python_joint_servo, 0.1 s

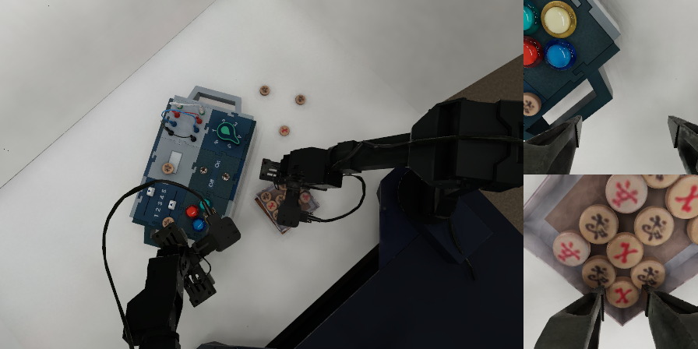R joints 38 11 47 -1 34 -88, 211 -126 49, 0 -1 -100, 78 62 -1, 27. L joints -32 -9 44 0 56 65, 217 157 156, -1 1 -100, -99 13 1, 68. Camera 163 16 904, 13 -11 -99, -66 -75 0
right.servo_j([0.659, 0.189, 0.814, -0.021, 0.585, -1.544])
right.gripper.move(0.027)
left.servo_j([-0.566, -0.153, 0.764, -0.004, 0.978, 1.128])
left.gripper.move(0.068)

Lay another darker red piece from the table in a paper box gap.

right.servo_j([0.659, 0.182, 0.806, -0.021, 0.599, -1.541])
left.gripper.move(0.069)
